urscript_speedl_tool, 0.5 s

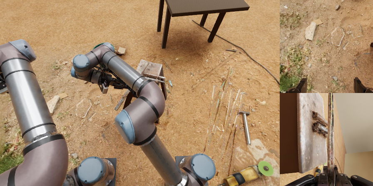R -68 752 504, 94 32 -14, 28 -93 -23, 13. L -576 618 397, -2 100 4, 99 2 11, 88. Camera 806, -1 85 52, 100 1 0

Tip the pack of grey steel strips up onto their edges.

speedl(in_tool([0.070, -0.001, 0.000, 0.63, -0.55, 0.73]), a=5) # right
rq_move(255) # right
speedl(in_tool([0.000, 0.000, 0.000, 0.00, 0.00, 0.00]), a=5) # left
rq_move(0) # left
